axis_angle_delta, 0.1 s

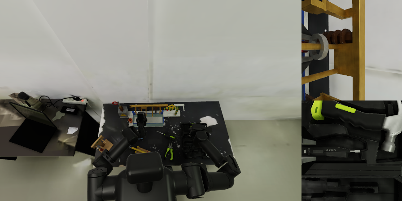R 330 -410 42, -1 0 -100, -100 5 1, 21. L 517 20 145, 87 -5 -50, -5 -100 0, 28. Camera 44 -28 1300, 46 -3 -89, -6 -100 0

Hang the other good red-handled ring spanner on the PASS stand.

right position: 0.0 0.1 0.0; rotation: -0.54 0.10 0.84 0.1; gripper: 2.0
left position: 0.0 0.2 -0.1; rotation: 0.96 0.25 0.11 0.2; gripper: 2.9
